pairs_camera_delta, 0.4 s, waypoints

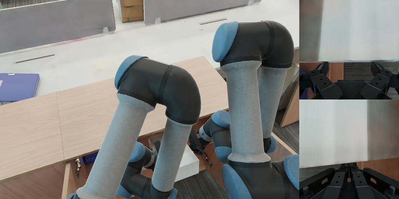R 204 244 1068, -30 59 75, -33 -80 50, 1. L 41 309 1019, 35 43 83, 34 77 -54, 85. Camera 1263, 0 -65 -76

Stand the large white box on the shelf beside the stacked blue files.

R: position x=+1 y=+5 z=+20 rotation rx=+0.2 ry=-0.5 rz=+0.3 grip=-1 | L: position x=+6 y=+2 z=+23 rotation rx=+0.6 ry=+0.4 rz=+0.1
